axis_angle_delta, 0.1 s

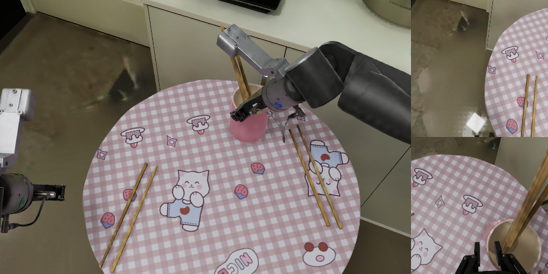R 597 -113 115, 43 25 -86, 49 -87 -1, 22. L 490 271 132, 40 -12 -91, -27 -96 0, 14. Camera 122 73 823, 51 -12 -85, -23 -97 0

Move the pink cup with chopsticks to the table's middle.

right position: 0.2 0.1 -0.7; rotation: -0.89 -0.12 0.43 0.5; gripper: 2.3
left position: 0.0 0.0 0.0; gripper: 1.5
